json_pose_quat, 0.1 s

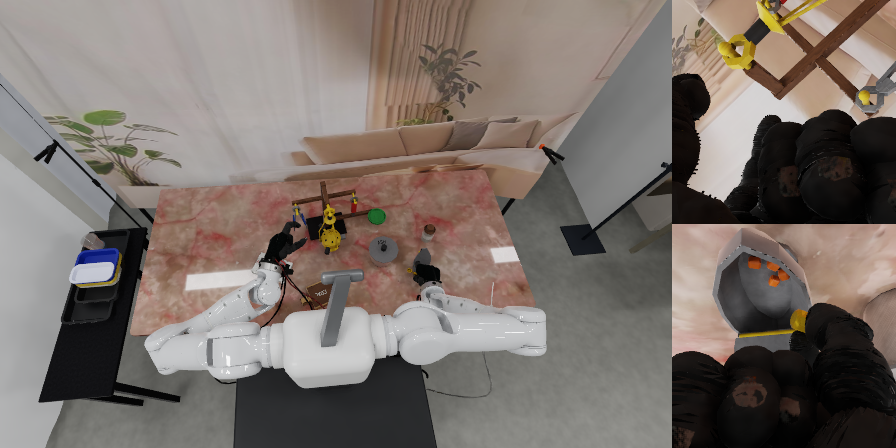R 330 -360 86, 40 47 -79, -81 58 -7, 6, tips 21 -135 193, 12 -157 192, 8 -122 130, 21 -120 123, 32 -118 111. L 428 73 307, 34 -94 5, 94 34 0, 48, tips -18 113 192, -15 175 195, -1 122 125, 9 123 120, 18 125 101. Camera -197 -17 1426, 50 -3 -86, -9 -100 -2
{"right": {"position": [0.330, -0.360, 0.086], "rotation": [0.305, -0.443, 0.835, 0.118], "gripper": 0.006, "thumb": [0.021, -0.135, 0.193], "index": [0.012, -0.157, 0.192], "middle": [0.008, -0.122, 0.130], "ring": [0.021, -0.120, 0.123], "little": [0.032, -0.118, 0.111]}, "left": {"position": [0.428, 0.073, 0.307], "rotation": [0.592, 0.398, 0.564, -0.417], "gripper": 0.048, "thumb": [-0.018, 0.113, 0.192], "index": [-0.015, 0.175, 0.195], "middle": [-0.001, 0.122, 0.125], "ring": [0.009, 0.123, 0.120], "little": [0.018, 0.125, 0.101]}}

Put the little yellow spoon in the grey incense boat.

{"right": {"position": [0.329, -0.376, 0.092], "rotation": [0.328, -0.378, 0.859, 0.111], "gripper": 0.000, "thumb": [0.020, -0.135, 0.193], "middle": [0.008, -0.122, 0.129]}, "left": {"rotation": [0.592, 0.398, 0.564, -0.416], "gripper": 0.050, "thumb": [-0.017, 0.113, 0.192], "index": [-0.015, 0.174, 0.195]}}
